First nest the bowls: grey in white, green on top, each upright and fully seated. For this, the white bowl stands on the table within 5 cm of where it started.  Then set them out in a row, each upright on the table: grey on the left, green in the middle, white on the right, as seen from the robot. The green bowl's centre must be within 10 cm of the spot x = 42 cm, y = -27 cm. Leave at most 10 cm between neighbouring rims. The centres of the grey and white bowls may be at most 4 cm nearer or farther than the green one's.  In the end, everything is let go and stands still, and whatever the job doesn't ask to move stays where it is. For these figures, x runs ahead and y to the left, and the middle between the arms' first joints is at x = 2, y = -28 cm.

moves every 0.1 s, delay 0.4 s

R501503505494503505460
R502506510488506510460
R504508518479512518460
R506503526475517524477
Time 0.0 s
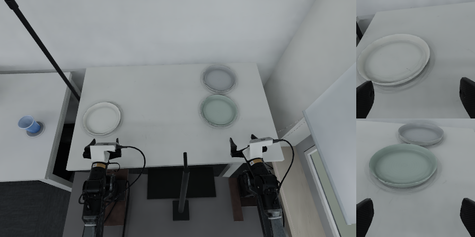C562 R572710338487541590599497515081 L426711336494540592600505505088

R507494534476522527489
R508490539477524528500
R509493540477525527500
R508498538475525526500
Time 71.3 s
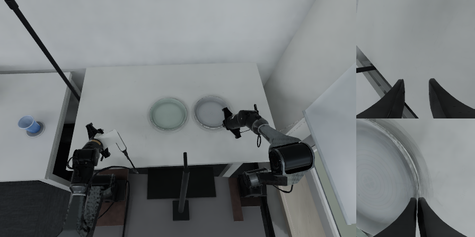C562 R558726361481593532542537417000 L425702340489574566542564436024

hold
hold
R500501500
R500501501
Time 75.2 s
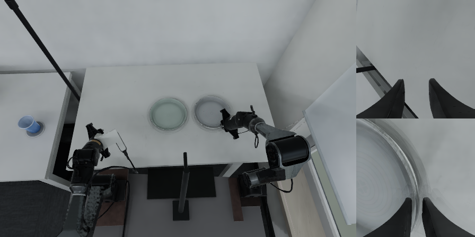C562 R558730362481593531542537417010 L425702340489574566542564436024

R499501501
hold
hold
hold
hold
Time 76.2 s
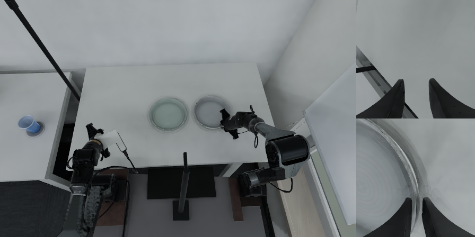C562 R557731362481593532543537417002 L425702340489574566542564436024

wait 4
R500497500
R500493500
R500485500
R500476500
R500470502
R500466505
R501474506
R501483506
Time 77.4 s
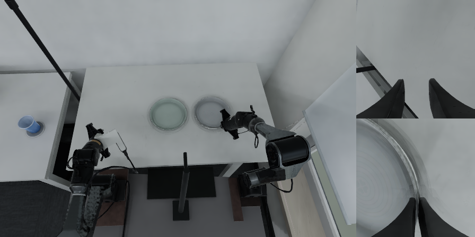C562 R557729361481594529542535416002 L425702340489574566542564436024

R501489505
R502490506503501501499
R501490506503501501499
R501490506503501501499
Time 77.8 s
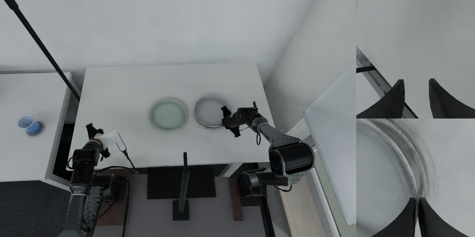C562 R557723360481594529543534417002 L425702340489574566542564436024

R500492505
R501495504
R501498502
hold
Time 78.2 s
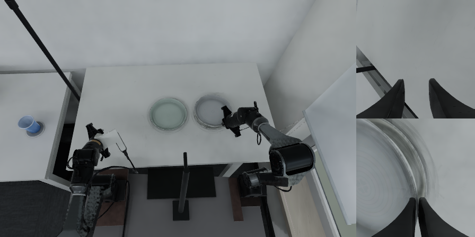C562 R557722361481594530543535417002 L425702340489574566542564436024

hold
hold
R486497501500498500499
R473493502500496500499
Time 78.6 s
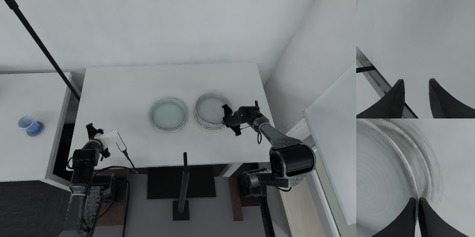C562 R558721362481593531542536417002 L425702340489574566542564436024

R451488503500493500499
R439486503500490499499
R431485504499489499499
R429485504499489499499
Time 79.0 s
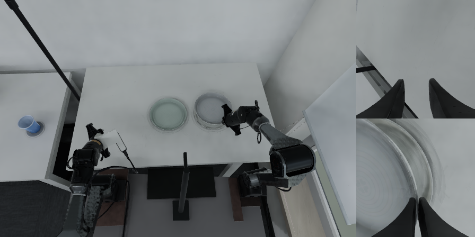C562 R552719363479593531544538419002 L425702340489574566542564436024

R429486504500489498499
R429487503500489498499
R429488503500489498499
R429489504501489499499
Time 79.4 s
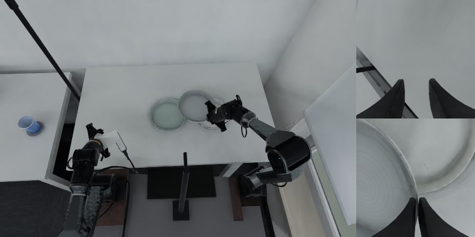C562 R533714364475593528553537424002 L425702340489574566542564436024

R428493504501488499499
R428495504502488499499
R428499503502488499499
R428502503502488499499
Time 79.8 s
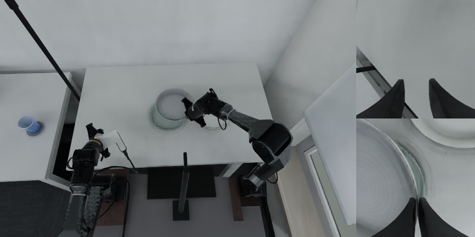C562 R509711365473593524563536431002 L425702340489574566542564436024

R430507503502488500499
R432511502503488500499
R441515501503489501499
R448516500503491501499
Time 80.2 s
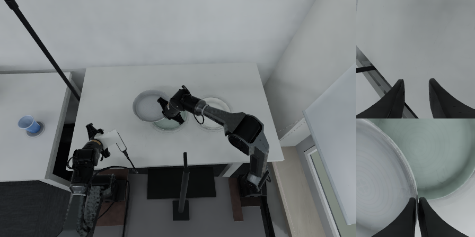C562 R484714366471594519572534439002 L425702340489574566542564436024

R461513499503493502499
R470508499503494502499
R483500499503496503499
R491499497503497502498
